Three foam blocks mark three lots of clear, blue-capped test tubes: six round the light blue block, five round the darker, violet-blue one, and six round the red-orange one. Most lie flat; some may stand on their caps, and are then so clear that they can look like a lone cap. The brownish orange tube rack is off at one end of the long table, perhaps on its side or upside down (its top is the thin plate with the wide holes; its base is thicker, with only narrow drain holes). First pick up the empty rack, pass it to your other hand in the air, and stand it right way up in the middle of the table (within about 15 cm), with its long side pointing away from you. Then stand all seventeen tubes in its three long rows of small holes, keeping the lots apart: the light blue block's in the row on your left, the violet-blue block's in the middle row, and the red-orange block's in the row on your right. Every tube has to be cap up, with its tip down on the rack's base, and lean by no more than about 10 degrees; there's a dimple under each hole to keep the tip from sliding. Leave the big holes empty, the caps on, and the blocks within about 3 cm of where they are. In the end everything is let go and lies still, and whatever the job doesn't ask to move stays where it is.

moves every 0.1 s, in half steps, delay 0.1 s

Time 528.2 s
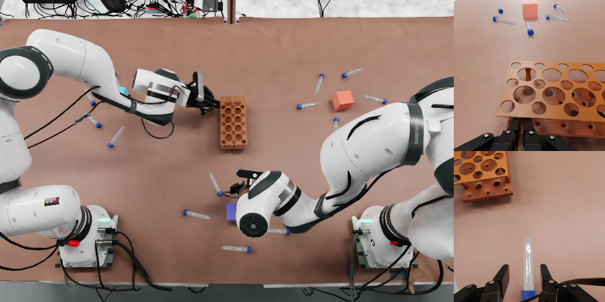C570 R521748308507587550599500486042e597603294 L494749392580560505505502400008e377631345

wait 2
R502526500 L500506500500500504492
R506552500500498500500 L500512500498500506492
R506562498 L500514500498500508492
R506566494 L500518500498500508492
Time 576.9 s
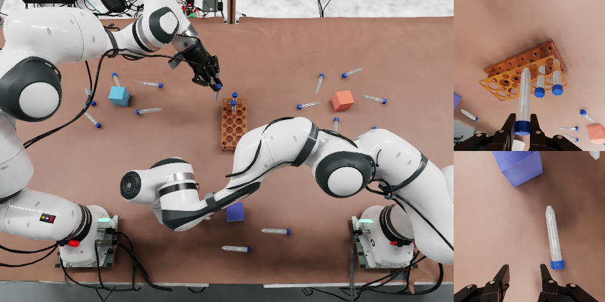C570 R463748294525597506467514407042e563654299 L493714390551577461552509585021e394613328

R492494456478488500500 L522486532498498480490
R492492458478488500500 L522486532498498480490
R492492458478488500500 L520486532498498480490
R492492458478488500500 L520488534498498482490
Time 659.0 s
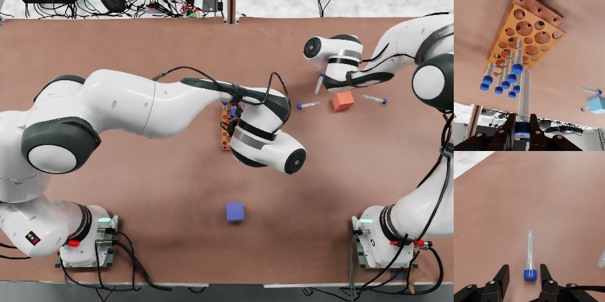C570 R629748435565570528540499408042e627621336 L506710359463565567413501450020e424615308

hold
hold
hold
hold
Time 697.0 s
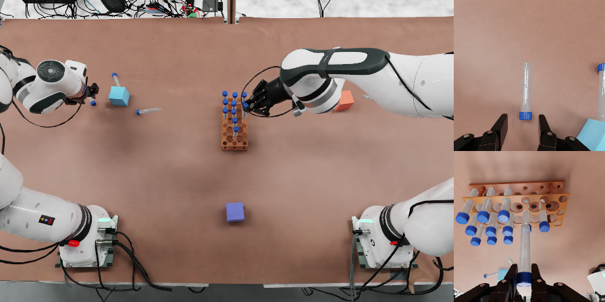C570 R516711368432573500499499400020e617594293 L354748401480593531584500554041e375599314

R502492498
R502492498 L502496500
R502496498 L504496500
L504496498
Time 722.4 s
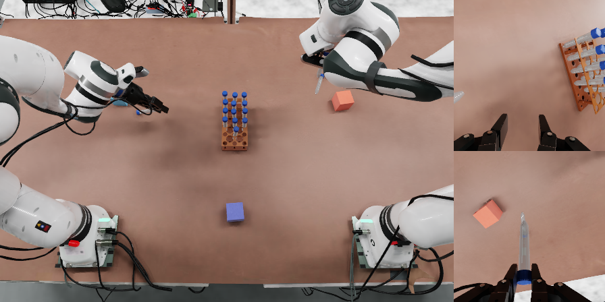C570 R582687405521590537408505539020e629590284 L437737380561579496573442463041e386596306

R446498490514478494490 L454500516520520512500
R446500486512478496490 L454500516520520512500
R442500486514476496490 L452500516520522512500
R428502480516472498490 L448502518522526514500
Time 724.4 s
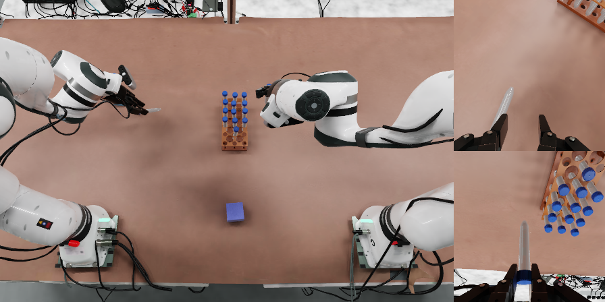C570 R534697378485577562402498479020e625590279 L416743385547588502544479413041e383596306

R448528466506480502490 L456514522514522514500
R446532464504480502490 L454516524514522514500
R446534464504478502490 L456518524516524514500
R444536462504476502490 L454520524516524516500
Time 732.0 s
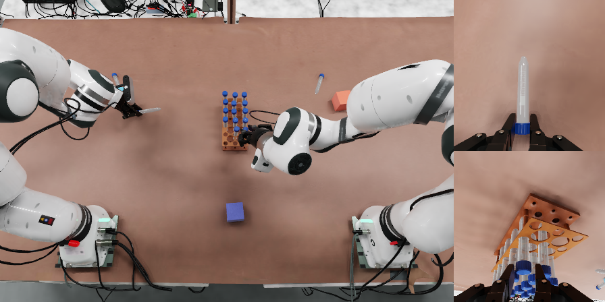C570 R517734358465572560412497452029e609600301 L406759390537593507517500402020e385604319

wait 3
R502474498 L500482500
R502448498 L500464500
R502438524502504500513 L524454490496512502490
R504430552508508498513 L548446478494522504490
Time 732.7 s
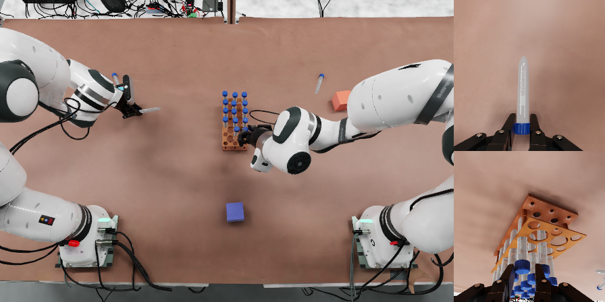C570 R516733358466573559412497453030e609600301 L406759391537593507516501401020e385603319

R512432576510514498512 L572442462490530506490
R517440588508516496500 L586442449488534508490
R519452584508516494500 L576450448488530510490
R523456586508516494500 L568454442488530512490
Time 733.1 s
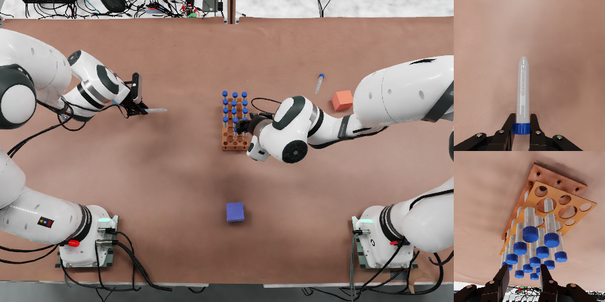C570 R516726368470571563409498459042e611599300 L415754388534594499501499400020e387601315

R525460588508518492500 L558456440488532514490
R522464582506516492500 L548460440488530514490
R527468586504518492500 L544460440488530516490
R529472588504518490500 L542460440490530518490
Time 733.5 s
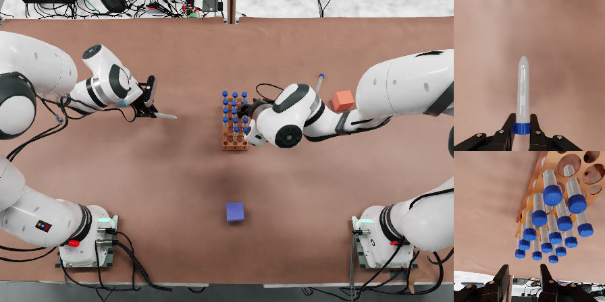C570 R519720380478570568405501468042e612599301 L426750382528596490484494401020e389599311

R529478584502518490500 L536462444490528518490
R533484584500518490500 L532462444492528520490
R535488586500520490500 L528462444494530522490
R534490582500518490500 L522464448494528522490
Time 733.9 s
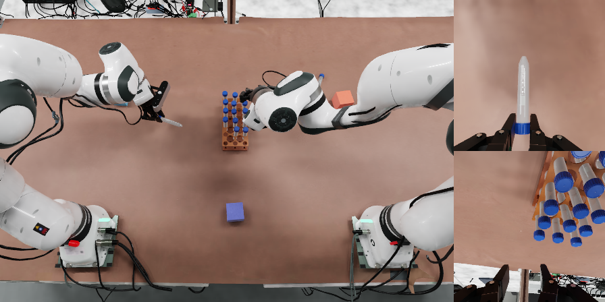C570 R525716392487570570402504479042e613599303 L433747375518597484468490406020e391598308

R539492584498518490500 L520464448496528524490
R543494584496520488500 L516466450498528526490
R542494578496518488500 L512468454500526526490
R546496578494520488500 L510468456502526528490
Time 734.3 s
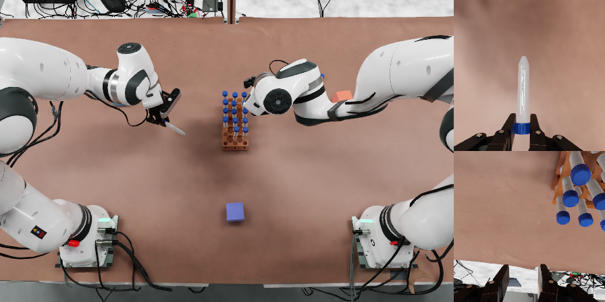C570 R531714404498572570401507489042e613601306 L438745369506598481454486412020e393597305

R550498578492520488500 L508466458504526528490
R548500572492518488500 L504466462504524528490
R554502574490518490500 L502466466506524528490
R558506572488520490500 L498466470508526530490
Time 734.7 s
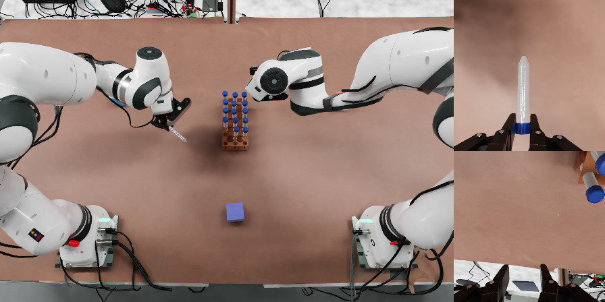C570 R539713414509574567401512500042e613603310 L442743364494598482443482420020e396597303

R556506566488518490500 L496466476510524528490
R560508564488520488500 L496466480514524528490
R564512562486520488500 L496464484516524530490
R560512556486518490500 L494464486516522528490
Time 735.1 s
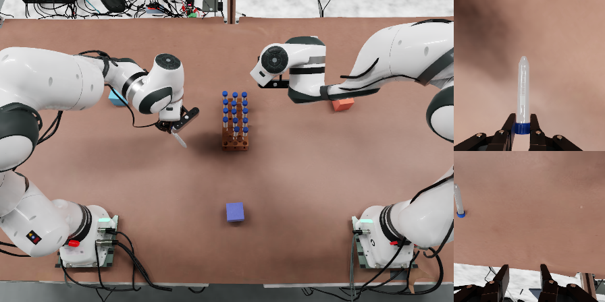C570 R549714423518577560402515510042e614605314 L445741361481598488433479428020e398597301

R566516556482518490500 L496462490520522528490
R570520554480520492500 L496460496522522528490
R568520548480518492500 L494462498522520526490
R570524546476518494500 L498460502526522526490
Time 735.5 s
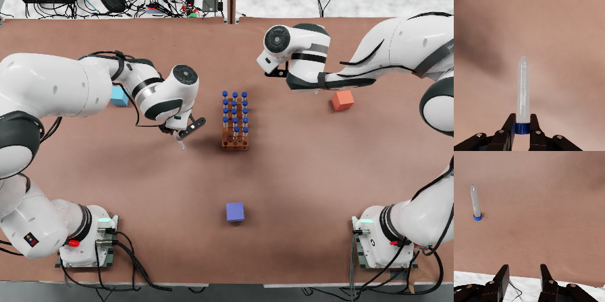C570 R560716430527582551404520519042e615608319 L447740359471596498426476437020e400597299

R572528540474518494500 L502458506528524526490
R566526536476516494500 L502458508528520524490
R568530532474516498500 L508454512530522522490
R570536528470516500500 L512452518534524522490
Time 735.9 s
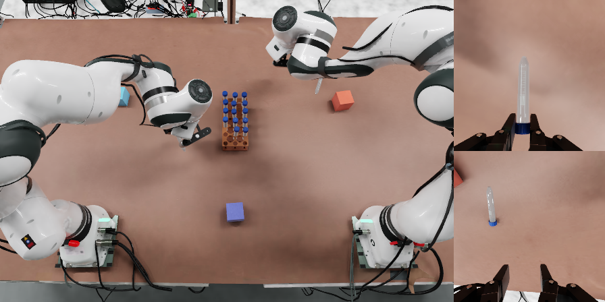C570 R572720435533587538407524527042e617612325 L450737358463592512420475445020e401597297

R558530522474512500500 L508456518532520518490
R562534520470512502500 L516454518536520518490
R564540516466514504500 L524450522540524516490
R546532512472510504500 L518454522534518514490
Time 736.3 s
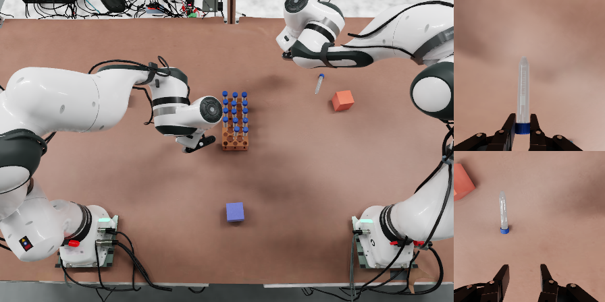C570 R583726438534591522409526531042e619617330 L454734360460587528415476453020e403597295

R548536512470510508500 L530450522538520512490
R548542506468512512500 L538446528542524512490
R552546500462512516500 L554442530548528510490
R554548500462510522500 L566440524550530508490
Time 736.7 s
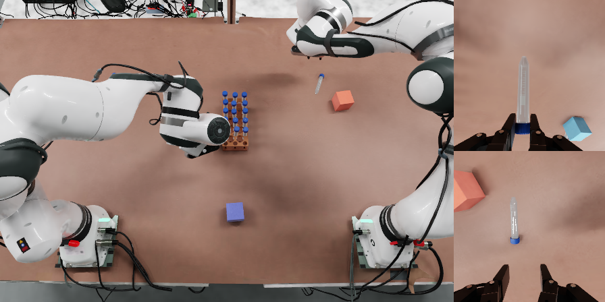C570 R592732438530595505410527534042e623622335 L461730361461580546410478462020e405597292

R546550500462508526500 L578438520552530504490
R538548498464508528500 L584440517552530500490
R520534498474504522500 L562452518540522498490
R512530498476502524500 L564452516538520496490
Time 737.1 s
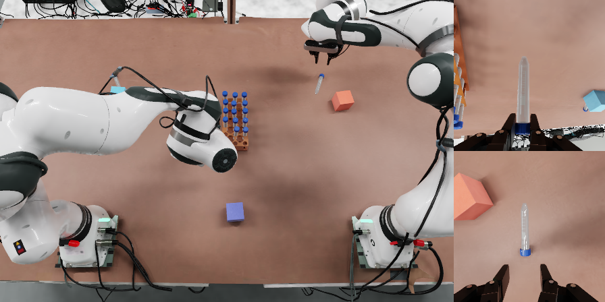C570 R602739437518597487409522535042e629629341 L472723361471568567405484475020e407597289

R506528494476502526500 L568448516540522494490
R502522492478500522500 L560452518538518494490
R504520496480500522500 L566452508538520492490
R502520496482500522500 L566452504536518492490
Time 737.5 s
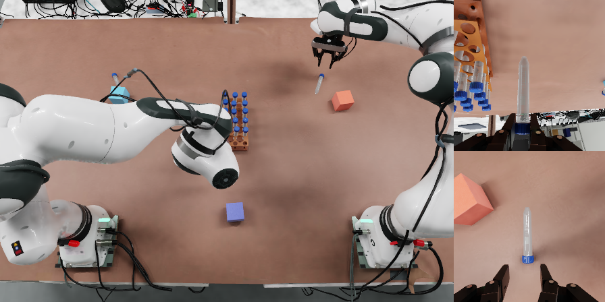C570 R605743436506597476408515536042e633635345 L481719361480560578402488484020e409597288

R500518496484500522500 L564452504534518490490
R498514496486500520500 L556456504530514490490
R496510498488498518500 L548460506528512490490
R494506498490498516500 L540462508524510492490
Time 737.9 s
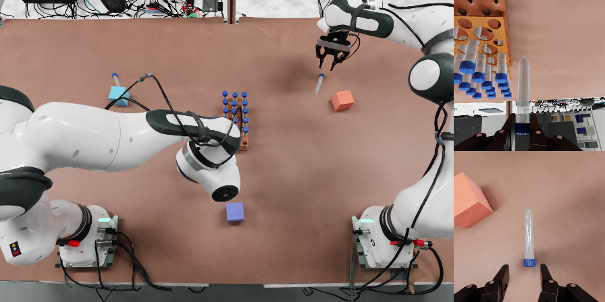C570 R607746436496595470407508537042e637639347 L489715360490552585401492493020e411598286

R490504498492498514500 L534464508522508492490
R490504496494496512500 L532466508522506492490
R490504494494496510500 L530466508522506490490
R492502494494496508500e514520508 L528468508520506490490
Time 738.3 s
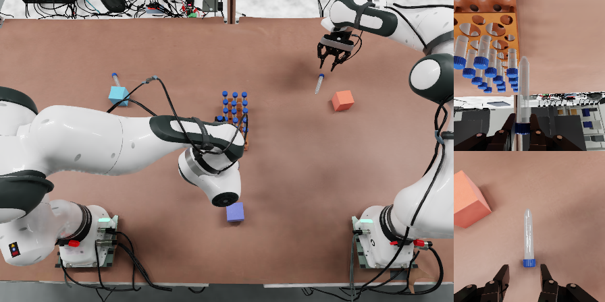C570 R608748436491594468407503537042e639642348 L493713359494548587400493497020e411598286

R492502494494496508500e514522508 L528470506520506490490
R494502496494496508500 L526470508520506492490
R502504498496496504500 L522470510518504492490
R502504500 L516472510516502492490
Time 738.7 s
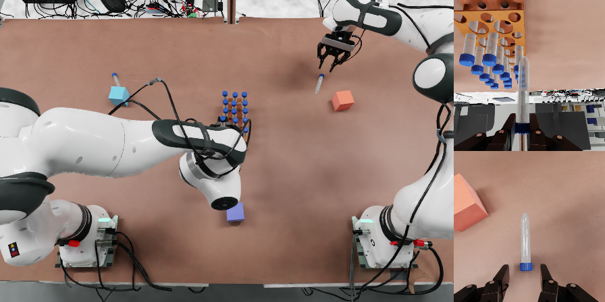C570 R606748436486593466408499538042e641643348 L496713358497546589400495500020e412599285

R500502498498494498500 L514474512514502492490
R498502498498494498500 L512474512514500492490
R498500496498494498500 L512474512514500492490
R500502498498494498500 L510476512514500492490
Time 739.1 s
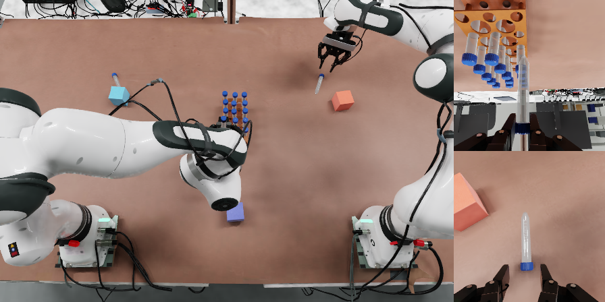C570 R607748436485593466407499538042e642644348 L496712358498545589400495500020e412599285

L510480508512500494490
L506488506508500496490
L504496504
L500500504
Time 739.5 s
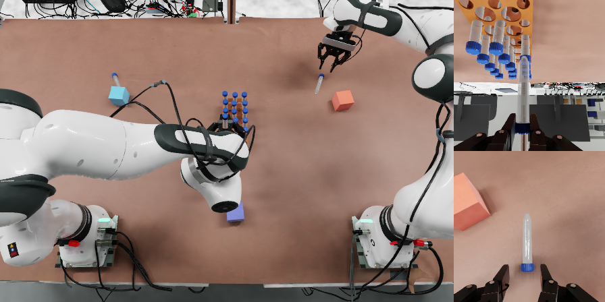C570 R607748435486592465407499536042e642645349 L498709359499540592400498500020e413599285

L498500504
L498500504
hold
hold
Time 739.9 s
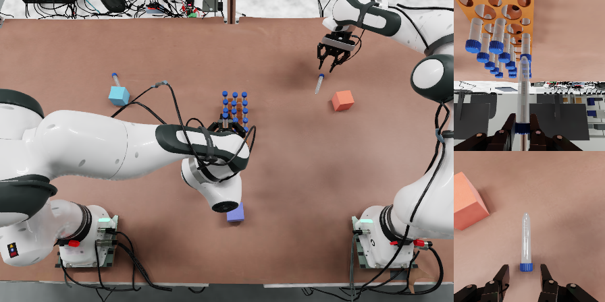C570 R606748435486592465407500536042e642645349 L498709359499539592400498500020e413599285

hold
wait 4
R500516494 L498530500
R496532490 L498560502502502500490
R496534490 L500564502
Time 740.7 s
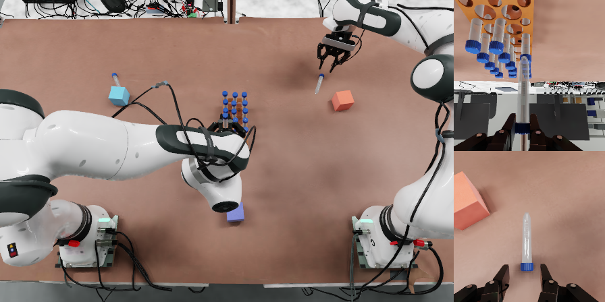C570 R607749435486592465407500536042e642645349 L498710359499539592400498500020e414600285

R492542490 L500566500
R492546492 L500558500
R492542492 L504536500
R494538492 L504522502
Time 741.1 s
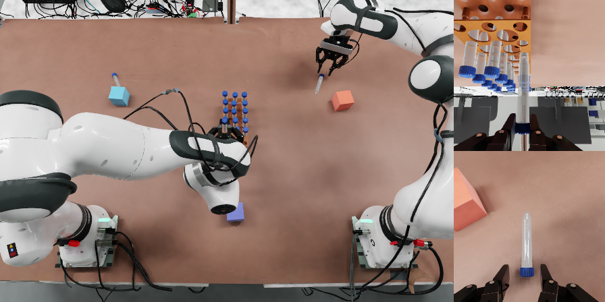C570 R606753434486592463407500536042e641647349 L497720359500539592400498501020e419603287

R496526494 L504510502
R496516496 L504504502
R498510498
R498508500
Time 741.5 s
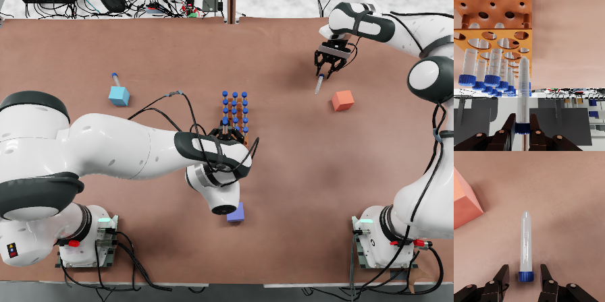C570 R606757433486592464407500535042e641648350 L498722359500539592400498501020e421604288

R498506498
R500504496 L500502500
R502502496 L500506500
R504502496 L500510500
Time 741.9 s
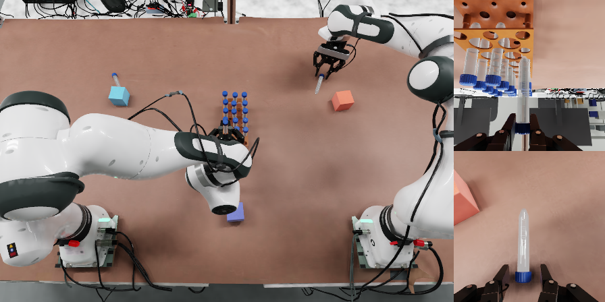C570 R605758433486593465406500535042e641648350 L498722359500539592400498501020e421605288

R504502498 L500512500
L500514500
R502500498 L500516502
R502500500e512506500 L500516502
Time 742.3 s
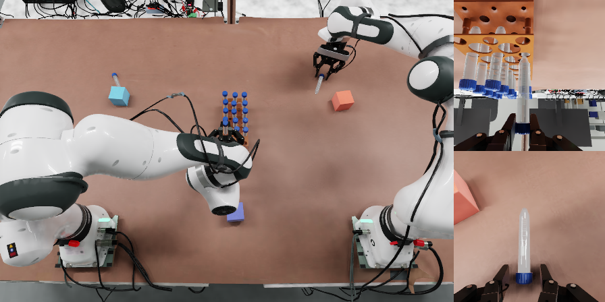C570 R605759433486593465406500535042e642648350 L498724359500539592400498501020e422605288

Re512506500 L500518502
L500522502
R494498498 L500528500
R494500498 L500534500
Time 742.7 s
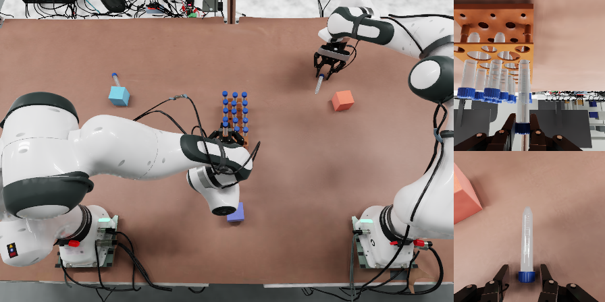C570 R606759433488593465406500534042e642648350 L498727359500539592400498501020e424607289

R494502498 L500530500
R496504500 L500526500
R498504500 L502522502
L502518502
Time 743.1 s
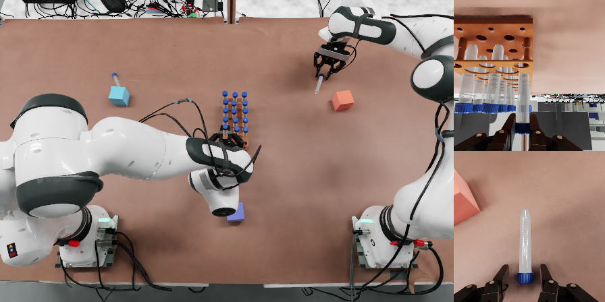C570 R606759433486593465407500536042e643648350 L498732359500539592400498501020e426609289

L500518502
L500518502
R500498504 L500518500
R500498504 L500514500
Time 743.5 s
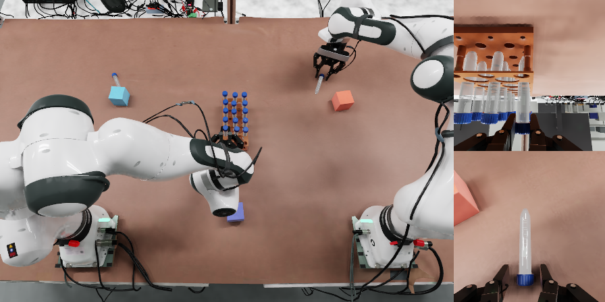C570 R605760433486593465407500536042e643648350 L498735359500539592400498501020e428611290

R500498504 L500508500
R500498504
R500498502500500500460 L500498500502498500514
R500500502500498500460 L500496500502498500508
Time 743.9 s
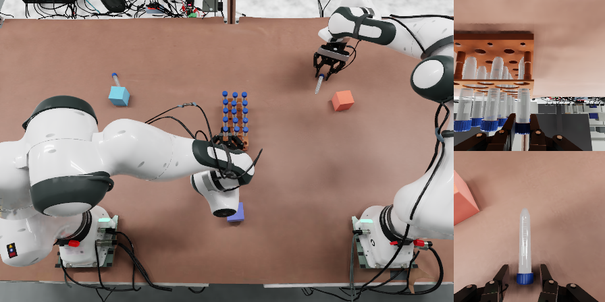C570 R606759433486593465407500536041e643648350 L498736359500539592400498501020e429612290

R500500500500498500460 L498498500500498500508
R500500500500498500476
R500500498500498500480 L496502498
R500500498500500500480 L496502500
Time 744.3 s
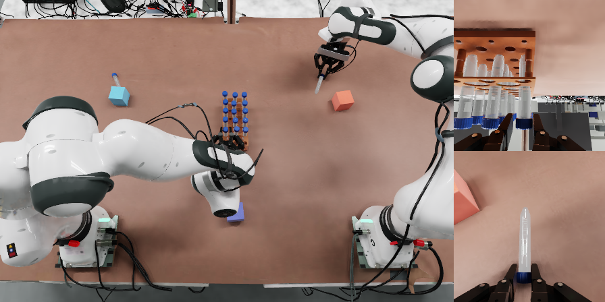C570 R606759433486593465407500536020e643649350 L498736360500538593400498500028e429612290

R500500498500500500480 L496502500
L496502500
L496502500
L496502500
L496502500
L496502498
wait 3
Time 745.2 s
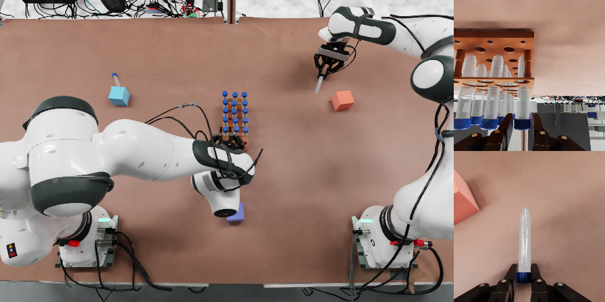C570 R606759433486593465407500536020e643648350 L498736360499538592400498500028e429612290

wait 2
R500482500 L500474500
R500464500 L500448500
R490444490506500492490 L490426518498496504513
R484428482512504484490 L476408538496490510513
R478422468516504480490 L462400554494486514513
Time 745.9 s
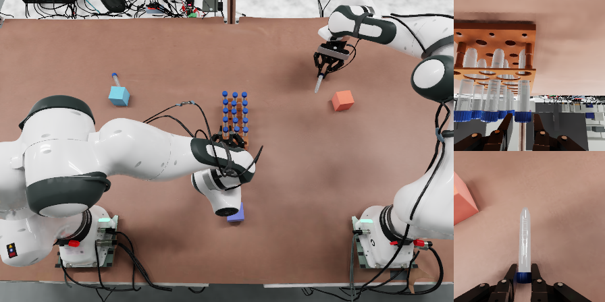C570 R604757434486593466407500536020e643646349 L498732360497539592400499497034e427611290

R474426456518504476490 L454402564492484516500
R476434446518504476490 L452410564492484516500
R490454454514504480490 L466436544494490512500
R488458452514504482490 L466442540492490512500
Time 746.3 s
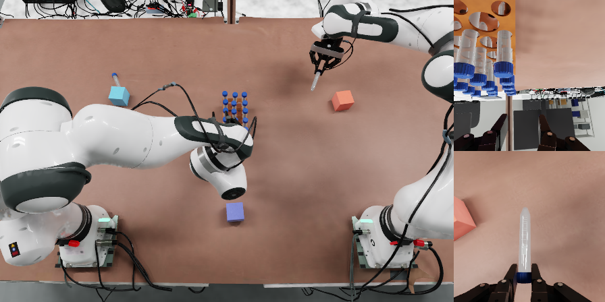C570 R598747430494596473408505538020e641635345 L492720370486541590401492488041e421605291

R486460452516504482490 L462444540490488514500
R478456450518506482490 L456436550488484516500
R484464458514504484490 L466442542492490514500
R480460454516504484490 L460440546490488514500
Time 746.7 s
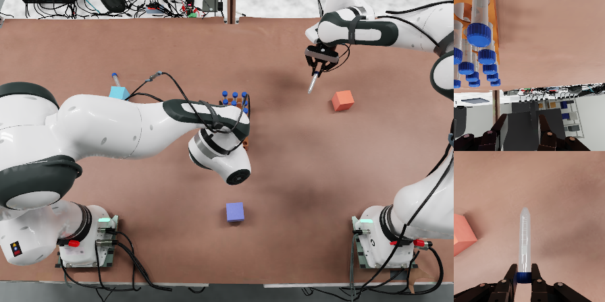C570 R593743425500598478409508540020e638626340 L487714376476544587403486481041e417603292

R478458454518504484490 L454440546488486514500
R474454450520506482490 L446436552486484516500
R484462460516504486490 L460446542490488512500
R482460456516506484490 L454446544488488512500
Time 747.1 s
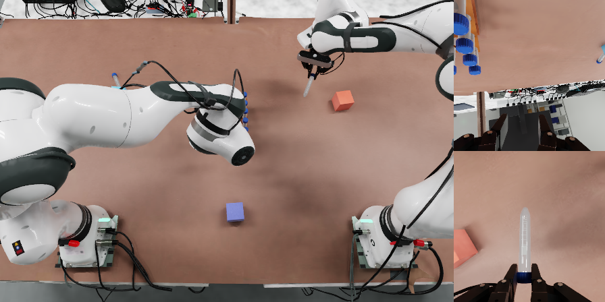C570 R587739419506599484410512542020e635619335 L480707383467547582406479474041e414602293

R480460456518506484490 L448448544484486512500
R472458452520506484490 L440444552482482514500
R480464462518504488490 L454452542486488512500
R478462460518504486490 L450454544484488510500
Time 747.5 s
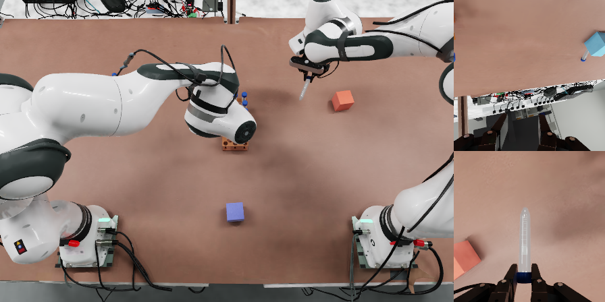C570 R582735413512599490412515544020e631613329 L473702390457551575410472467041e412601295

R478460458520506486490 L442458544480486512500
R472458454522506484490 L432456548478482512500
R464456446524506484490 L426456556474480512500
R460452442524506484490 L422460558472480510500
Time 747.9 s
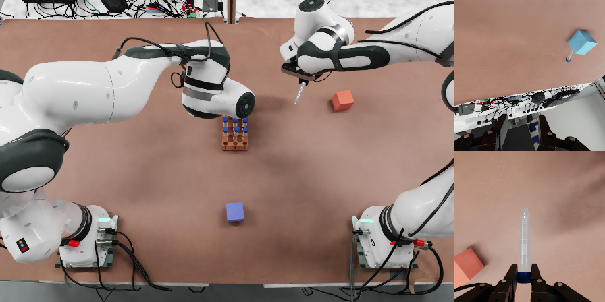C570 R576731407518598496413518547020e627609324 L465698397448556565415465462041e410601297

R462452446524506486490 L426466556472482508500
R462452446524506484490 L426474554470482506500
R464452444526506484490 L426484552468482506500
R470456448524506484490 L432490548470482506500
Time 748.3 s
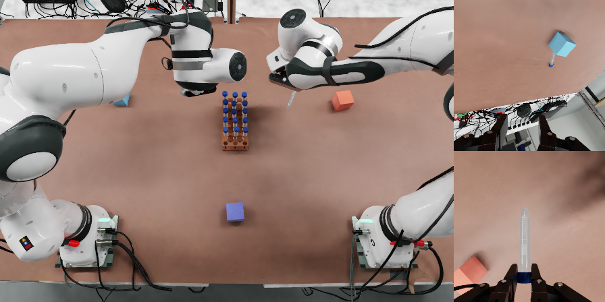C570 R567726398525597506416519550020e622605318 L452694404440563550420457458041e408601301

R466456444524506484490 L432498550468482504500
R464454444524506484490 L430506552466482500500
R468456450522506486490 L438508548470486500500
R464454448524506486490 L432512550468486496500
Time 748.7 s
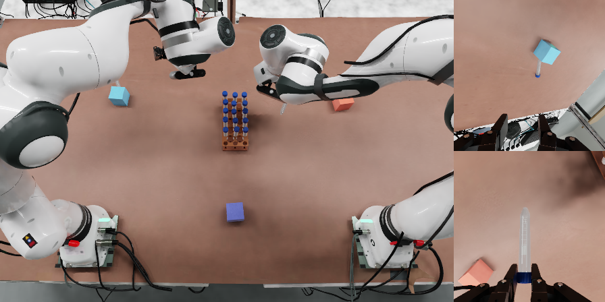C570 R559722390532594514418520554020e618603313 L441694410436569533424450458041e407603306

R462454448524506484490 L430518546468484494500
R468458452524506486490 L436516542470486494500
R462458450524506486490 L434522544468486492500
R456456452526506488490 L432528542468488490500
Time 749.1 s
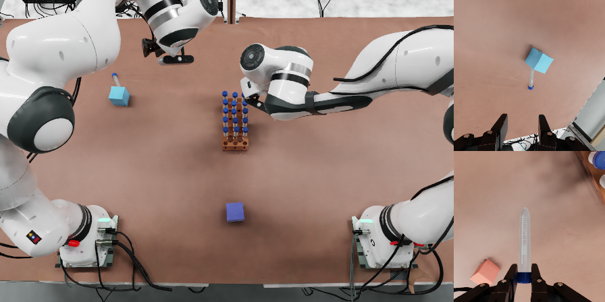C570 R551718381539589523421520557020e613602309 L430697416437576516426447459041e406606313

R458458460524506488490 L440526540470490490500
R452458458524504488490 L436532540470490486500
R448460458524504488490 L434536540470488482500
R448468462520506490490 L438536536474490482500
